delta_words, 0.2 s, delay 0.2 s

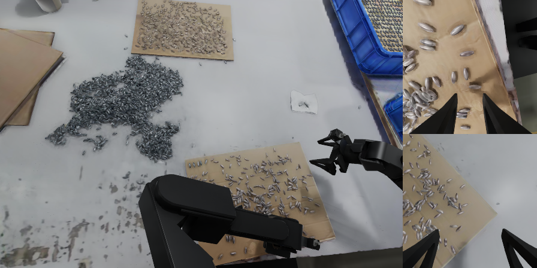R 458 706 261, -53 79 32, 51 -1 86, 79. L 293 775 4, 11 99 -1, -23 2 -97, 33. Camera 820, 9 91 40, 100 -10 0

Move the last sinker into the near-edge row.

R right 0 tipaway 0 open 1 L right 4 down 2 near 4 tipaway 0 open 2
